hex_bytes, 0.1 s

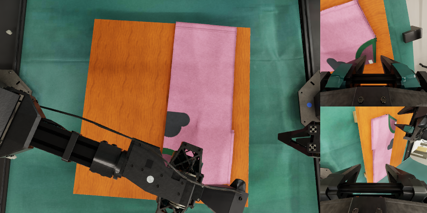R 253 566 37, -63 77 10, -76 -64 9, 64. L 28 654 -39, 1 100 0, -36 0 -93, 36. Camera 782, -2 98 19, 100 2 0

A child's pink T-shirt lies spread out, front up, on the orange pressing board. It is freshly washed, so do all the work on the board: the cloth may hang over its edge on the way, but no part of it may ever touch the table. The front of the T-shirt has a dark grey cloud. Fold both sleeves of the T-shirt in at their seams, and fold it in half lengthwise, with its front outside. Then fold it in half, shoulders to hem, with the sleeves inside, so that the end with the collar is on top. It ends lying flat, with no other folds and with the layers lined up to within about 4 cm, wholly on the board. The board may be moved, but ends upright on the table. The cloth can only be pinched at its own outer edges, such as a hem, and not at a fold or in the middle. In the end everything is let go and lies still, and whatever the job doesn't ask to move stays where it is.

8008008008008008000007FE7FF8238008008006B3
